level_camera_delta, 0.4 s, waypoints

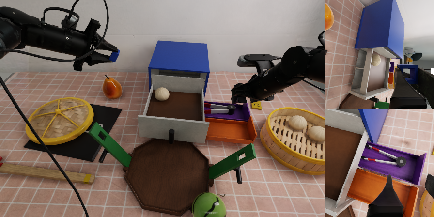R 251 372 460, -14 85 51, 98 5 18, 56. L -144 253 509, 73 49 47, 53 -85 6, 28. Camera 510, 1 67 74, 100 -1 0

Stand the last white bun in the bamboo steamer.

R335493542506476498501 L500500500500500500495
